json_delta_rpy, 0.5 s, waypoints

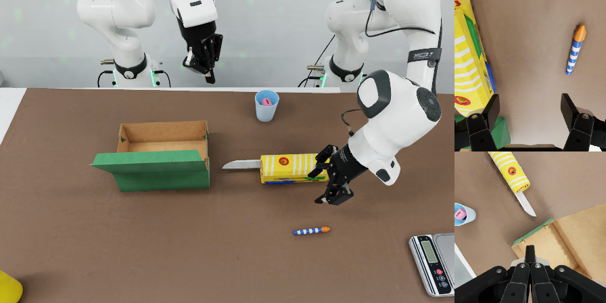R 440 -79 334, 12 17 -98, 87 -49 3, 0. L 598 187 107, 3 -46 -89, 99 10 -2, 73. Camera 1064 -33 896, -59 -1 -81, -1 100 0

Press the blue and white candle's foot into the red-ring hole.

{"right": {"position": {"x": 0.0, "y": 0.2, "z": 0.1}}, "left": {"position": {"x": 63.4, "y": 13.3, "z": -22.5}, "rotation": {"roll": -16.0, "pitch": -2.4, "yaw": 1.5}}}
